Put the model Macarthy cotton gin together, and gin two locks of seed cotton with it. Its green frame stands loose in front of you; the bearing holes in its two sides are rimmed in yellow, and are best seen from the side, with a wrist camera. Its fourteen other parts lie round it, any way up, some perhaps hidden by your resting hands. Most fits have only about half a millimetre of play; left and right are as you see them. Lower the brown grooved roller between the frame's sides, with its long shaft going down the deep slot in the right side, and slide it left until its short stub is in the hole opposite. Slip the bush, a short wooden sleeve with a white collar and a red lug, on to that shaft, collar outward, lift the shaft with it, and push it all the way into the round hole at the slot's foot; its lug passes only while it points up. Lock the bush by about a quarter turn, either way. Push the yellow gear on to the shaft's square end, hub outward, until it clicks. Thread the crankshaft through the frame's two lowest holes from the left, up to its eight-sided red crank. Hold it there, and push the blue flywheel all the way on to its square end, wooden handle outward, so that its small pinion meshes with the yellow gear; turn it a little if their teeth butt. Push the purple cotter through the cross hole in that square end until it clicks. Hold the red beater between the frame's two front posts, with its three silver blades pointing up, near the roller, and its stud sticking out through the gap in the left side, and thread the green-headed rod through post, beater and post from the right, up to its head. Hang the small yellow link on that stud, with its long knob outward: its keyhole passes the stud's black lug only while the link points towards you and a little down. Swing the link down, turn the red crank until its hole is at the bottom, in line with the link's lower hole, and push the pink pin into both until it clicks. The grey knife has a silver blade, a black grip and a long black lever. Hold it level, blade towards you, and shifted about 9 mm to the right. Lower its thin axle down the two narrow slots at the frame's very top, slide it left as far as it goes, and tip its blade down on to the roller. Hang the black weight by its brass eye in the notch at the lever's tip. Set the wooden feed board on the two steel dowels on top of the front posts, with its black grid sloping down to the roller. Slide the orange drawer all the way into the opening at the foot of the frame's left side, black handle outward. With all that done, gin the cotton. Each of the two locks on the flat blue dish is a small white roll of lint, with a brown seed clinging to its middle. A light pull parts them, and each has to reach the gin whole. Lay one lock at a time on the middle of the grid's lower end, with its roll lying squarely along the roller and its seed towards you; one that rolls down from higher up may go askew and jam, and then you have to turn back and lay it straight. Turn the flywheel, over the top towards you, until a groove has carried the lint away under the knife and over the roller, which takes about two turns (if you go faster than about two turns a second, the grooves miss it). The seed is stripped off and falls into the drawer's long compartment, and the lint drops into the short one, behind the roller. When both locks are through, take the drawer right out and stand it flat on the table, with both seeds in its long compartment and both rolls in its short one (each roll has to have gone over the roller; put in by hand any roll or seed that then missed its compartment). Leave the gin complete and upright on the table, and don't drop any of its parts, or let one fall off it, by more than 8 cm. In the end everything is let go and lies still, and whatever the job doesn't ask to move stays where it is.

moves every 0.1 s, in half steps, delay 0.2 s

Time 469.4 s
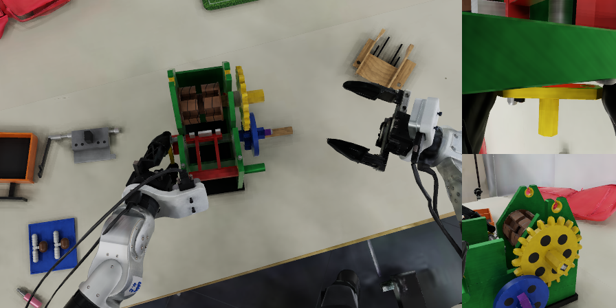C576 R532658308405490529529501596080e585666249 L472690303524549584509585448055e441665223

L496504507543500508490
L496504507545500509490
L496506505545500509490
L494504507543498510490
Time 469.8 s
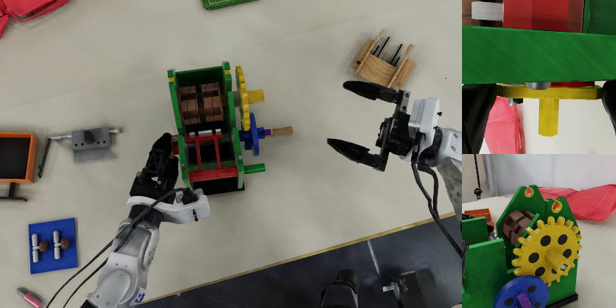C576 R532658308405490529529501596080e585666249 L472690304523523595505597475055e443670220

L494504507543498510490
L497504503527500506490
L498504501513500504490
hold
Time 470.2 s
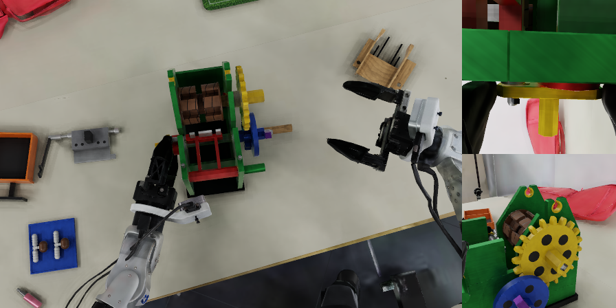C576 R532658308405490529529501596080e585666249 L472691305522500597500600500055e446674220

hold
hold
hold
hold
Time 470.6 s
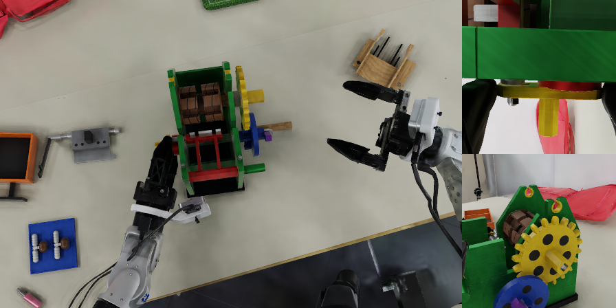C576 R532658308405490529529501596080e585666249 L472691305523499597500600501055e447675220

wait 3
L498502499498498499520
L498502499498498499520
L498502499498500499517
L505498497
L505498497
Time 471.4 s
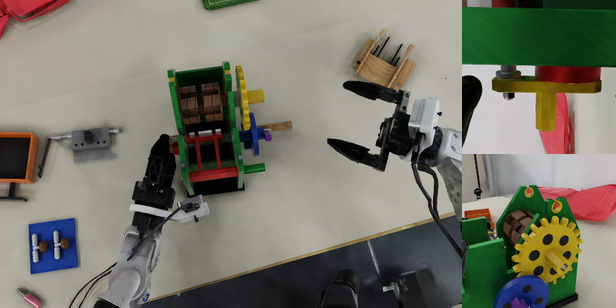C576 R532658308405490529529501596080e585666249 L471691306521500598499600501072e447675220

hold
hold
L473494484
L449488469
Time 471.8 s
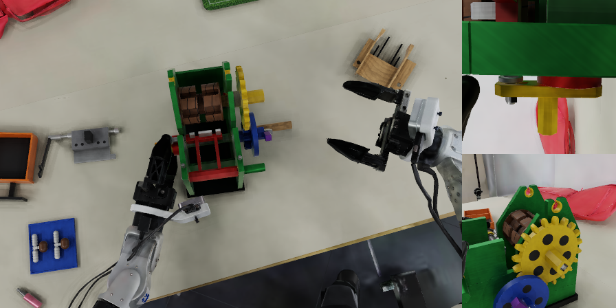C576 R532658308405490529529501596080e585666249 L471691305522500598499600501074e446674219

L458488473
L459478476503488488500
L447472474504474480500
L450476479502476484500
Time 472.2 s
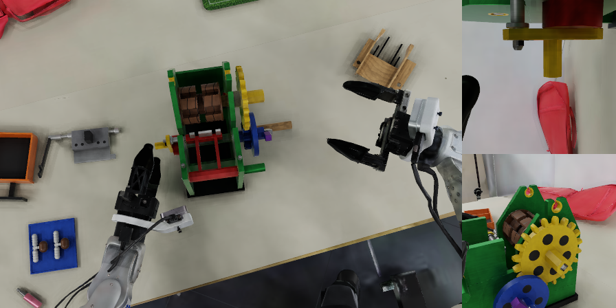C576 R532658308405490529529501596080e585666249 L464690301521500598499600500074e443671214

L450470486503472482500
L445472482502468480500
L431476472499460475476
L428478467497460474476
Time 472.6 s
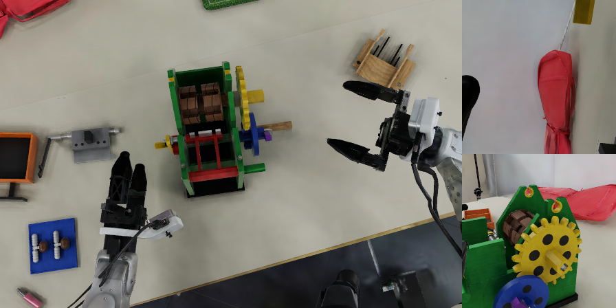C576 R532658308405490529529501596080e585666249 L455686296504498600511599502074e442670209

L427482463496460476486
L427486458495460476500
L428492452493460475500e509502461
L429494451493460475500e511502462
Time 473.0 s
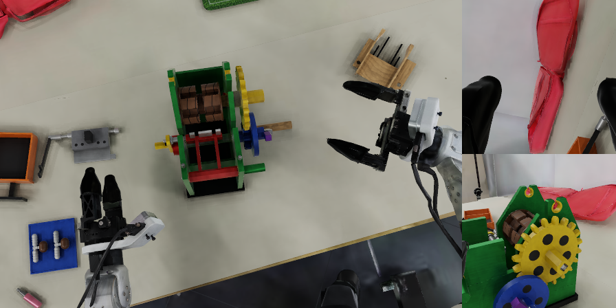C576 R532658308405490529529501596080e585666249 L443684289480502598525597503050e442669202

L430498447492460477500
L430500447490462476500
L431506443488462476500
L432508441488460476500
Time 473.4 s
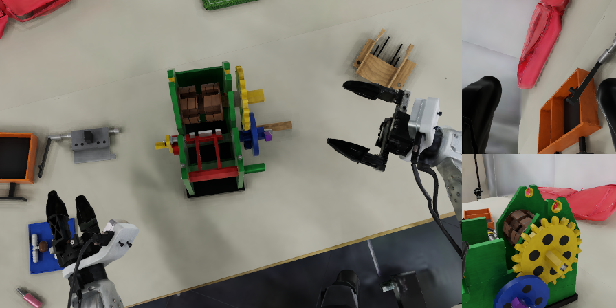C576 R532658308405490529529501596080e585666249 L433684281461511591537593505050e444669197

L434512440488460476500
L434514440488460476500
L438514441488462476500
L442512440489462474500
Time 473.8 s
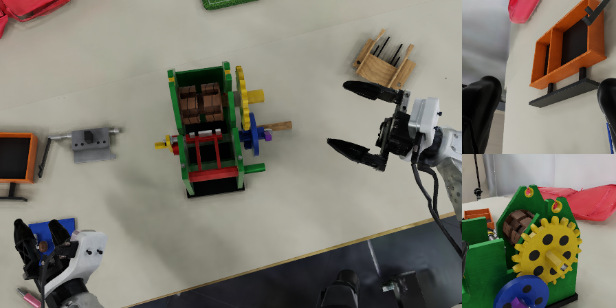C576 R532658308405490529529501596080e585666249 L421685271444524579549587509050e445669192

L446512441491462473500
L452510443492462471500
L459506449495464467500
L464504450495466465500
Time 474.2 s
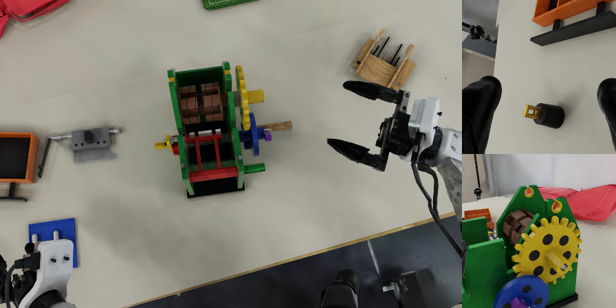C576 R532658308405490529529501596080e585666249 L411687261432539562561577518050e446671192

L475504455498468464500
L482504460500470463500
L492506464503472459500
L497508466502476457500
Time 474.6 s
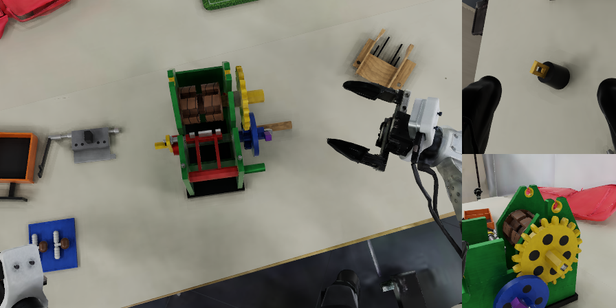C576 R532658308405490529529501596080e585666249 L407686255431553550571563531050e445671195

L510512472503482453500
L523510479506488450500
L529520477507490448500
L532524476504494449500
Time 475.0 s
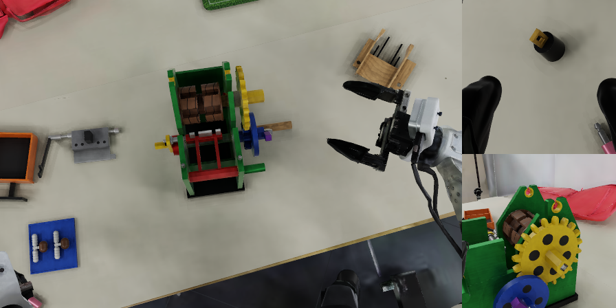C576 R532658308405490529529501596080e585666249 L407686250440567544580543542050e442667196

L531526471503498453500
L527524470501500461500
L524520474501500469500
L515512484500500479500e500472471
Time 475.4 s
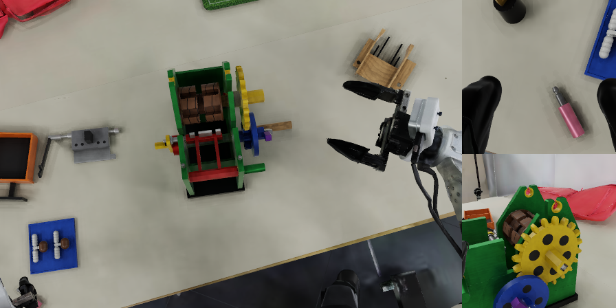C576 R532658308405490529529501596080e585666249 L413690246459580545587520545050e442663193

L513510485499500483500e500468471
L510510488501500484500
L511510491502500484500
L508508488502498486500
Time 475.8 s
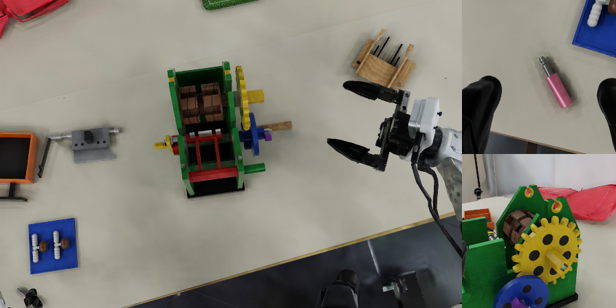C576 R532658308405490529529501596080e585666249 L415692243467584544589512544050e442660189

L504510480499496487500e504472478
L504512478498496487500e503466476
L503506488498498491500
L503498503504500493500
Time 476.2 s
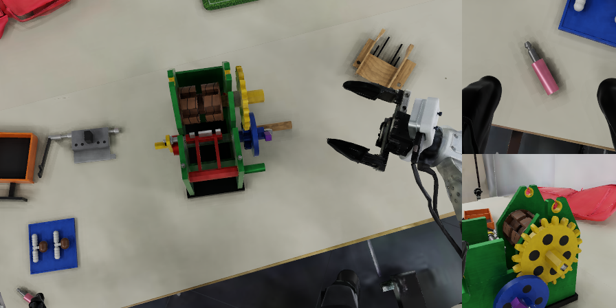C576 R532658308405490529529501596080e585666249 L417694239474587542590505544050e443658186

hold
L497502495
L495502495
L493502494
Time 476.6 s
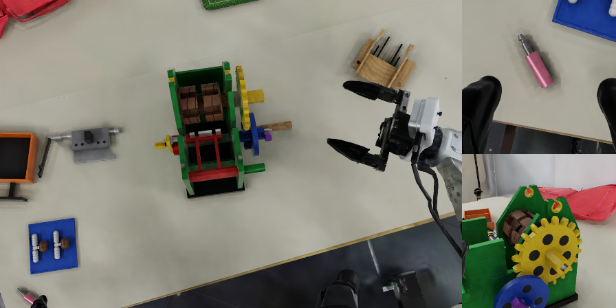C576 R532658308405490529529501596080e585666249 L418694241478586545590501543050e443655185

L495502495
L497500497
hold
hold
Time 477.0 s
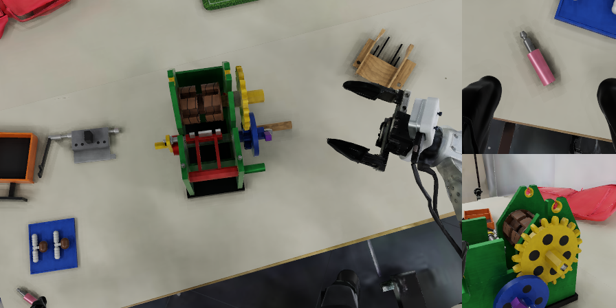C576 R532658308405490529529501596080e585666249 L418694240478587545590501544050e443655185

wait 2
L506526493500500500494
L509546490500500500493
L513546491
L506540502e507502491
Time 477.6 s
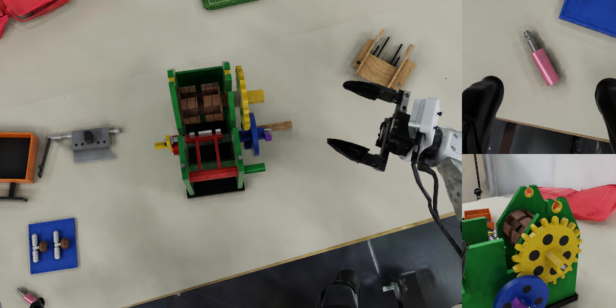C576 R532658308405490529529501596080e585666249 L418697239477587545589500545045e443656184

L502536507e501500498
L502536509
L500530508
L502526507
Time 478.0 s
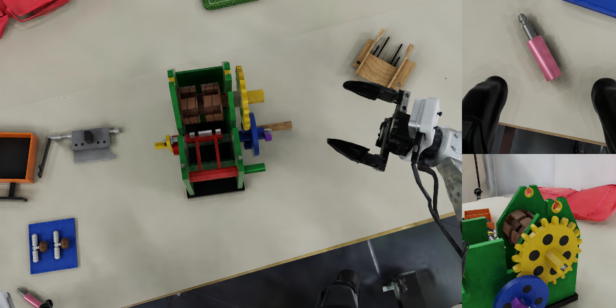C576 R532658308405490529529501596080e585666249 L418703239477587544590502544044e445657183

L503518505
L503516505
L500516506
L500518506
